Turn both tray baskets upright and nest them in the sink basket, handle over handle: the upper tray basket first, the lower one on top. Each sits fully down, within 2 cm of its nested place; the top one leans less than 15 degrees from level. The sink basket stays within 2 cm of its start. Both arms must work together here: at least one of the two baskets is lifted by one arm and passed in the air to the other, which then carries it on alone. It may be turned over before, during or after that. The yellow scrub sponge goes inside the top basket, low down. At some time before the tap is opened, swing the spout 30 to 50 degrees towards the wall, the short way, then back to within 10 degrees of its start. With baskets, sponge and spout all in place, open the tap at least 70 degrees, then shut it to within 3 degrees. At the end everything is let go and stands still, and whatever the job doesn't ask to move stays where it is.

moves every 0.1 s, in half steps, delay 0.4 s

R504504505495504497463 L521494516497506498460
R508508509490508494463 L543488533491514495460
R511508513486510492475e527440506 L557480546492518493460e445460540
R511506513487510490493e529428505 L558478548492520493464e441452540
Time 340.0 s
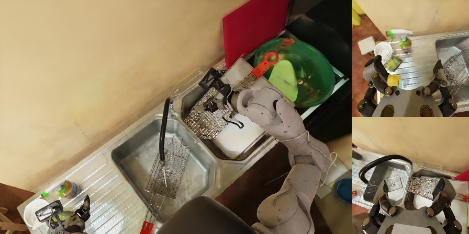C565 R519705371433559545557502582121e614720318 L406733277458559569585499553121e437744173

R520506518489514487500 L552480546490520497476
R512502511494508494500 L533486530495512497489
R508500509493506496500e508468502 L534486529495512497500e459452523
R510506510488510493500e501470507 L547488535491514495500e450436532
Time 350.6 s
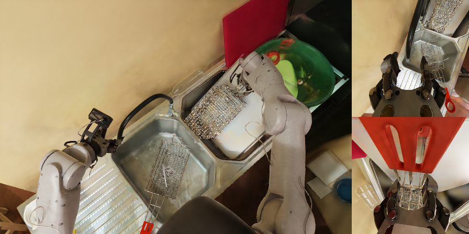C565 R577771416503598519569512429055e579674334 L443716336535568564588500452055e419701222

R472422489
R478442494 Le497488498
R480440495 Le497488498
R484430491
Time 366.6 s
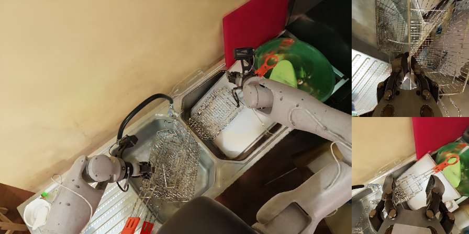C565 R559722408489562578599503511083e614651306 L476737308560578518580440497003e424664224

R537536528496524507500 L496514511512506516498
R540538527496524507500 L495518513511506518498
R548538534498528508500 L492526518513506521498
R540536527496524507500e480510523 L494524515511504518498
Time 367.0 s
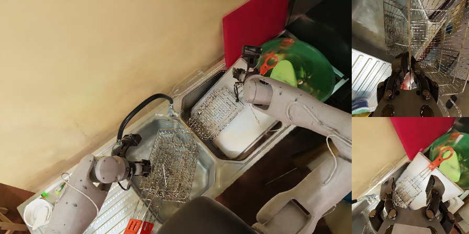C565 R568729414502563578599508491083e615657311 L475739311551583522586451486003e425662224

R541536525496526507500e473504524 L494526515511504518498
R550534533498528503500 L491530520516504520498
R543534529498524503500 L493526517514504517498e502506508
R543538526497526505500 L493528512510502515498e501510510
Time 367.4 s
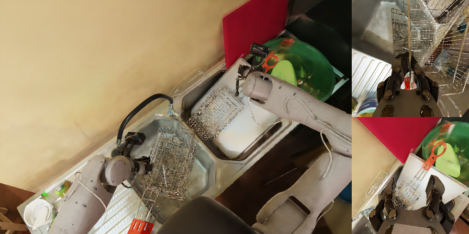C565 R576736419511566575595514473083e614663316 L474742314542587527591463479003e427661225

R547540531496530507500e464516530 L496532516510502515498
R543536526497524505500e460506526 L499528511508502511498
R542528528499522502500 L497532505504502509498
R540528527498522503500 L494534506505502507498
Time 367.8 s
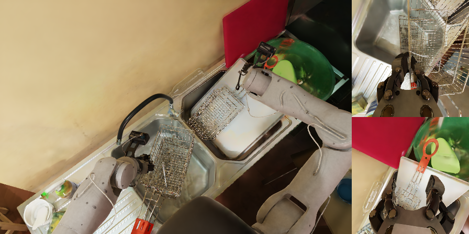C565 R584742425522567571588517456083e609666321 L473747318531588536594477474003e428660227

R538528526498522503500 L495532504503502506498
R527522517499516502500 L496526503502500505498
R520516514499512502500 L497522501
R518514513499510502500e470504513 L496520500
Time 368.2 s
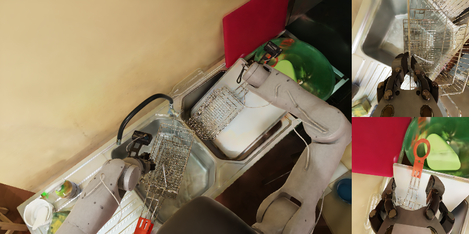C565 R593749430531570565578520441083e603669325 L472751321526588540595485471003e429662229

R516512512499510502500e468500512 L497520498501500503498
R517508510499508497500 L496516500
R514506508500506500500 L498514499
R510508506499506502500 L498514499
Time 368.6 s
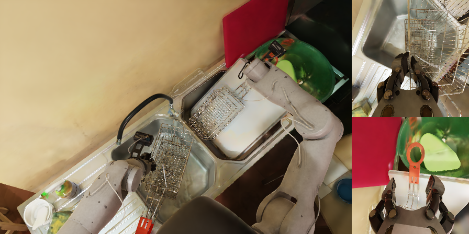C565 R597753433535571561571522433083e599673329 L472755321524588541595487471003e429663230

R508506507 L496514500
R508506507500506500500 L493514501
R508506507e477502508 L495512502
R504504505e481498505 L497510501
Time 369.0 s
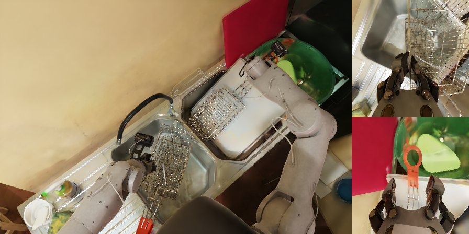C565 R600754435538572558568521430083e595673330 L473757321524588541595488471003e430664231

R503498502 L496508500e496508500
L496506500e496508500
L496504500
hold
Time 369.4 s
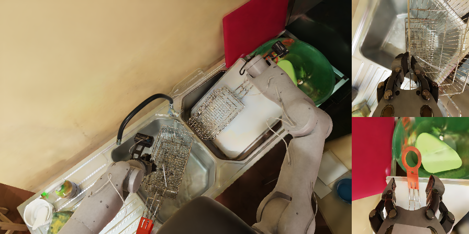C565 R601755436539572557566522428083e593674331 L472758321524588541595488471003e429664231

hold
hold
hold
hold
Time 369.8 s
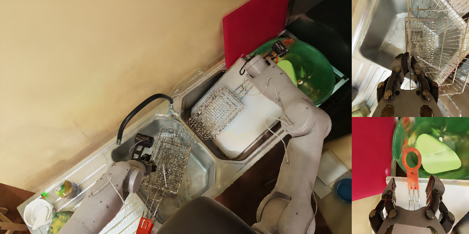C565 R601755436539572557566521428083e591675332 L472758321523588541595488471003e429666232

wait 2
R508512507 L500516500501502503498
R513522514 L499532502
R518536521498502499500 L501556498
R519542527 L504570497502500501498
R513528519 L502550497
R511522513 L505544496e496536507
R507520513 L503542502e496538507
R509522512 L506546497
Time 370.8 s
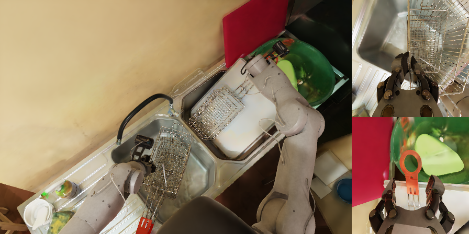C565 R604761440540572557565521427083e588680334 L471768322522588543595491471003e429670233

R507516508 L505532498
R502508505 L504526500
R498504503 L504522500
R497502501 L504520500
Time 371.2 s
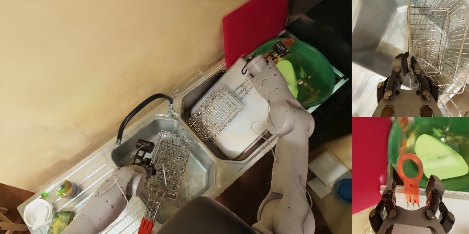C565 R607765443540572557565521427083e585686335 L471776322522588543595491471003e429676235

L504518500
L504514500
L505512498
L505512498
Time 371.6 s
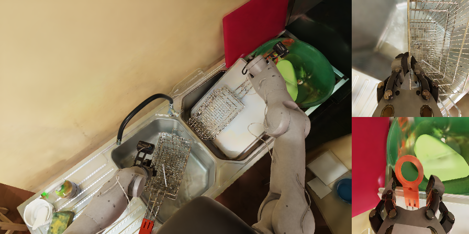C565 R607766443541572557565520427083e584689336 L471781322522588543595491471003e429679236

L504514500
L506510501
L506504501
L504500500
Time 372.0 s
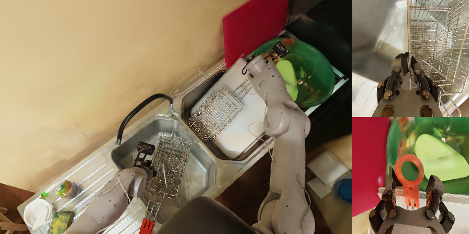C565 R607766443540572557565521427083e584689336 L471783322522588543595491471003e429681237

L504500500
L504500500
L504500500
hold
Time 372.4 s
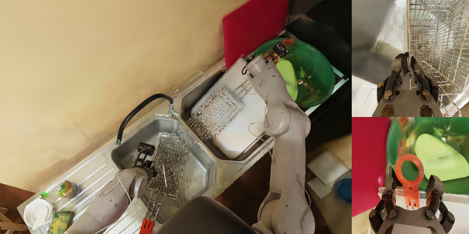C565 R607766443540572557565521427083e584689336 L471785322522588543595491471003e429682237

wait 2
R500500500500500500460 L503500499500502500540
R500500500500500500460 L501500498500500500540
R500500500500500500460 L498502499500500500540
R500500500500500500460 L498502499498500499523
R500500500500500500460 L498502499498500499510
R500500500500500500460
R500500500500500500460
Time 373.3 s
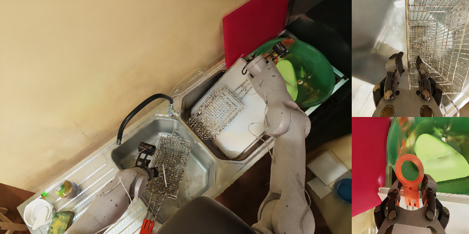C565 R607766443540572557565521427051e584689336 L472784322522588543595490470043e430682237

hold
hold
R492472502502498497490 L497488494
R485444503506494494490 L493476487
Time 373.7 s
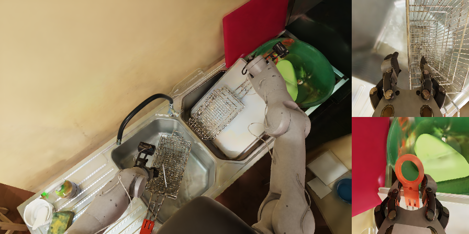C565 R607766443540572557565521427051e585687335 L471785322523588542595490470053e429681237

R478426506507492492490 L491468488
R478422506508492493490 L488466489
R479420509510492490490 L489466487
R487444507507496492490 L491476492
R487444507506496494490 L492478493500498500500
R485432506508494491490 L491476488498496499500
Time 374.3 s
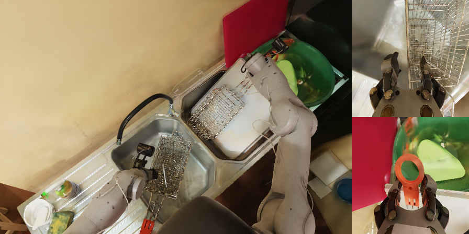C565 R603755443541568561570520431051e586680334 L470780319523588542595489470053e428678234

R483416509510492490490 L488470489
R487442507508494493490 L491478492
R488444505508494493490 L491480492499496497500e487500481
R483434502508492491490 L488478489496494495500e485500478
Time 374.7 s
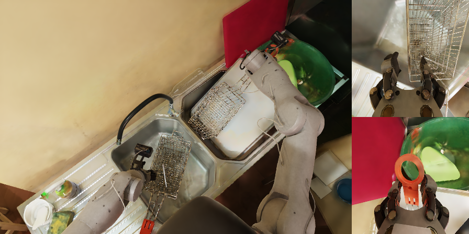C565 R600744444542563565573518434051e587673332 L469775317523588542595489471053e426675231

R477418503510490490490 L485476489496494495500
R484444505508494493490 L492486493
R482448499508492493490 L491484495497494496500
R473440494509486492490 L488482489497492494500
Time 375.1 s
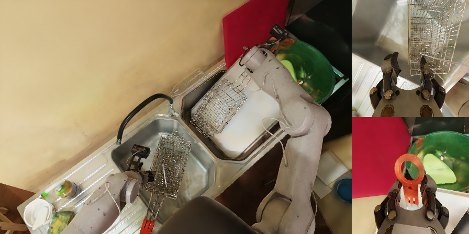C565 R597733444542558570577518439050e588666330 L467771314523588541596487474053e424673228

R464424494512484491490 L483476490497490494500
R462426490512482491490 L483480490495490493500
R458430485512480491490 L483480490493490492500
R459430484514480492490 L481482489493488492500
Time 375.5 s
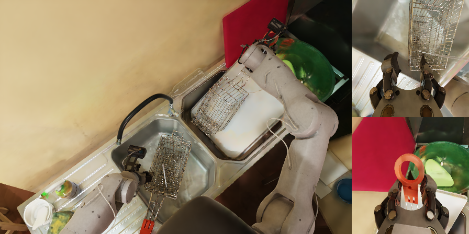C565 R592722444539552576582517446050e590660326 L465768312525588539596483478053e422673225

R475454491510488494490 L486486497497492496500
R476454489507486495490 L487486495496492495500
R466446483511480492490 L487484490492490493500
R459434479514478492490 L479482493493488492500
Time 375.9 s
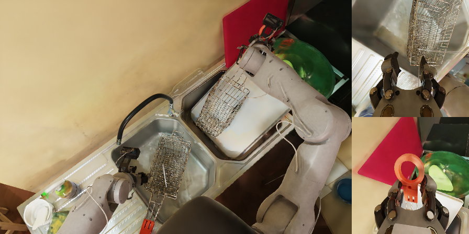C565 R584710441531544584590515459050e592653321 L462765310528589537596476486053e420672222

R476456489507488495490 L485488498497492496500e492506486
R479456484510486494490 L484486496496492495500
R471446474516478493490 L485484489493488492500
R474446474513480493490 L482484492493488492500
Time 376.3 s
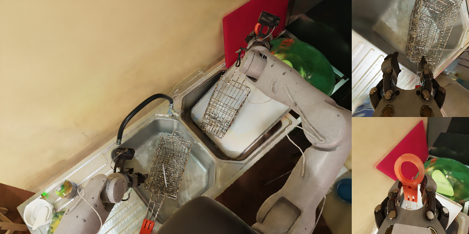C565 R577701437521538590595514472050e595648316 L460763308530589534595471494053e419671219

R480448466515478494490 L481482489493486492500
R480446454519472495490 L477478487492484489500
R492460466514482496490 L482482492495490493500
R499464461514482499490 L479482493493488492500
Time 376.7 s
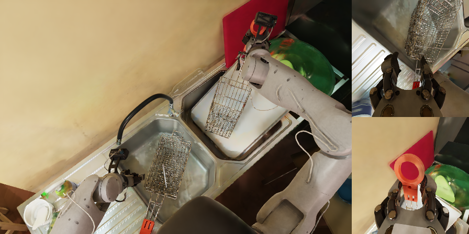C565 R571694433511531595598512485050e599643309 L458760306532589532594466502053e417672216

R495460447520474497490e552498444 L479478488491484488500
R506470460513484498490 L479484493495488493500
R505472462512484500490 L481484494494490494500
R495462447517474498490 L479480488492486491500
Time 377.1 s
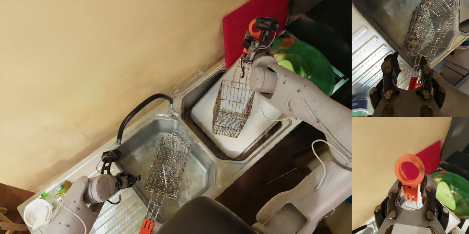C565 R567686425494521598599511504050e606641301 L455757303536589530591460512053e416671213

R503468458514482499490 L481480494495488493500
R501464462512486500490 L482484492495490493500
R489458450512480500490 L483482490493488492500
R492454452512480502490 L479482493493486492500
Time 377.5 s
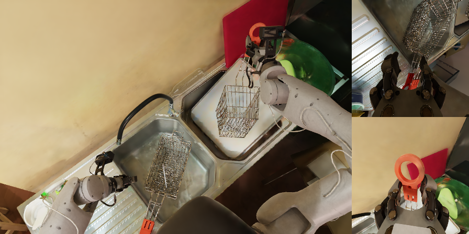C565 R565681415477511597597508522050e613640292 L451754301539588528586455523053e415671210

R492452454510484503490 L482482492495488493500e493508484
R485452450510482503490 L483484490492488493500e493510484
R479444444511480504490 L483484490493488492500
R493464468508490502490 L489490496497494494500
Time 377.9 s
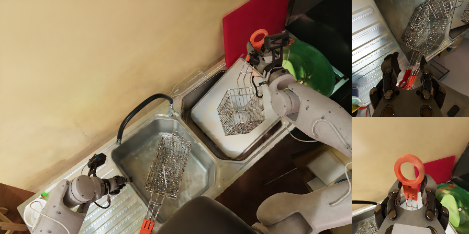C565 R563675406464504593593507536050e617639283 L448751299542587527581451531053e414671207

R491462467506490501490 L487492495496492495500
R484458454507484504490 L487488490494490494500
R479444444509482505490 L484484488493488492500
R490460465507490504490 L487486495496492495500
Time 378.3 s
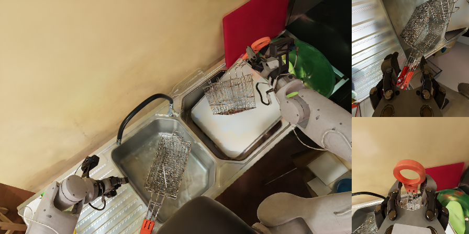C565 R559668397453499588588507547049e620639274 L445748297544586526576448539053e413672205

R488458464507488504490 L488488498496492495500
R480454454507484504490 L487486495494490494500
R478444446509482505490 L483484493494488494500
R487458463508488502490 L489486496495490497500
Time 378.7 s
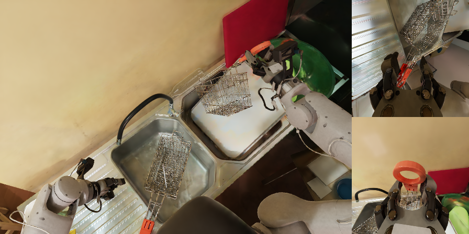C565 R555661388444496583582507556049e621640267 L443746295547585525571447546053e412672203

R487458463507488504490 L490486497495490497500
R483454453509484505490 L490484494493490496500
R476444445510482506490 L488484493494488494500
R487460463507488504490 L490488497495492497500
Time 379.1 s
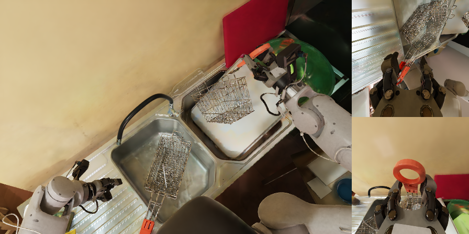C565 R551654379435492575575507566049e623642261 L442744294548584525566446553053e412672202

R482462462505486503490 L490488497495492497500
R475458454507484504490 L493484496493488496500
R473448446508482507490 L491484495493486496500
R484464463504488505490 L492488498496492500500
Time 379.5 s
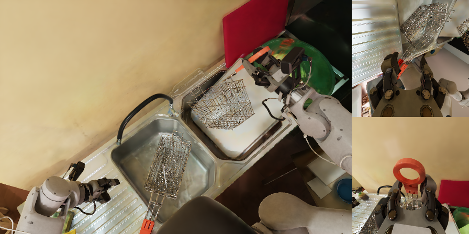C565 R546647371427487567567506574049e625644257 L440741293550583524560447560053e412671201

R478470465505486503490 L495488497494492499500
R465468455505482503490 L493486496492490498500
R459462447504478505490 L493484496492488498500
R475474467503486504490 L494488499495492497500
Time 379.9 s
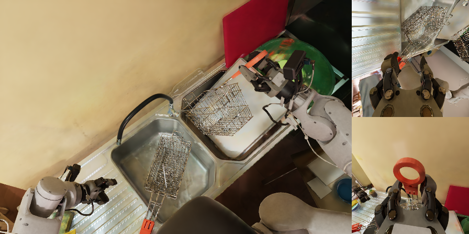C565 R541641362420484558557506582049e626645255 L439739292550583524554448567053e412670200

R471480470503486502490 L494488499495492497500
R459480459502482501490 L493488496492488498500
R448478450501476503490 L494486494492488498500
R465484469501484503490e508506518 L493490496496492500500
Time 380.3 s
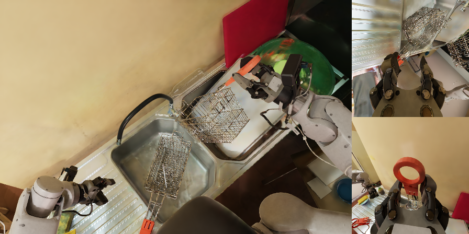C565 R534637353413482547546505588049e627646255 L438736292550583523548451573053e413669199

R467486470501486503490 L492490498494490499500
R456480459502482501490 L493486496492488498500
R446478449502476501490 L490484497492488498500
R464484470501484503490 L492490498496492500500e509476500
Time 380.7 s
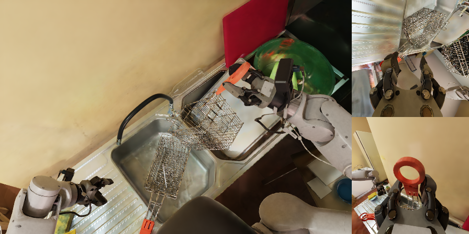C565 R526635345408482535534504594049e627646257 L438734291550584522542454578053e413668199

R466484471499484502490 L493490496494490499500e511472501
R455482461499480502490 L491488495491488500500
R447480452501478503490e502504549 L493486496492488498500
R464486470501486503490e507510541 L494490499496492500500
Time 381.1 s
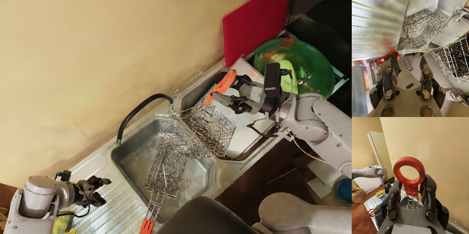C565 R517632337404482522522504598049e627646262 L437732290551583522535457583053e413667199

R466482467501484503490 L493490496494492499500e511472504
R455482461501480503490 L491488495492488498500e515466506
R447480452499476502490 L489486496491488500500
R464484470499484502490e492502543 L492492498494492499500
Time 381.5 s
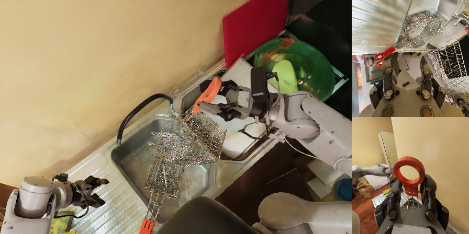C565 R508630329402482509509504600049e626645269 L436729289550584521528461588053e415663199

R463488472499486502490e491504548 L495490497494492499500
R453488465499482502490 L494488494492488498500e519466506
R442488456499478502490 L491484495492486498500e523458508
R439498466499482502490 L485484494488486500500
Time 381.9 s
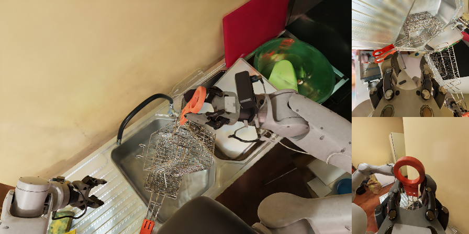C565 R499628321402482496496504600049e624644276 L435727289551583521521465591053e417658199

R436512471499484502490e459490560 L487484495489486499500
R440518476500486500490e462494559 L493484496492488498500
R443522484498490503490 L491486495491488500500e523468508
R440528492499494502490 L491484495489486499500e529460514
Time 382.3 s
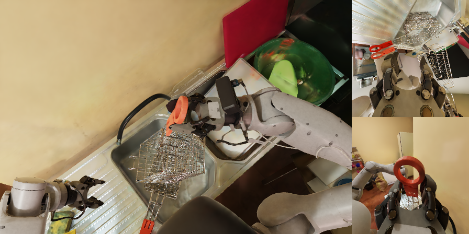C565 R489627313403481483482504598049e619642285 L434724288552583520511471595053e419654200

R438540492 L488484493489486499500
R461524496 L490492497494492499500
R461524496499496502490e466498531 L492492498496492500500e524474514
R450530495e452500540 L494488494492488498500e534464517
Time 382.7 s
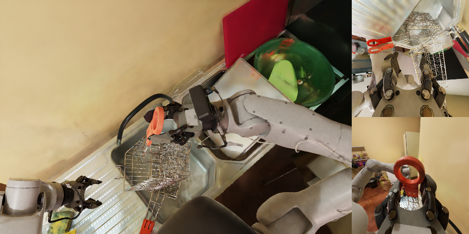C565 R477633309405481476475504597049e611640294 L433721287552583519502477597053e422650201

R440542496497496501490 L489484491488486500500
R461526496 L490490494493492501500
R460526498 L492490498496492500500
R451528498501498503490 L493488496492490498500e534474521
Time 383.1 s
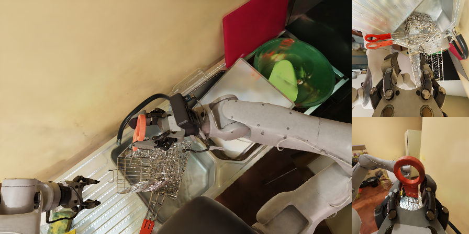C565 R468639308405481474473504596049e602637299 L433719286553583519495481598053e426645204

R446538495 L491486495491488500500e541470525
R456530496498498499490 L489492496492490502500
R465520497e466510524 L491492495495494502500
R471514498500498500490e473512524 L495492497496494500500
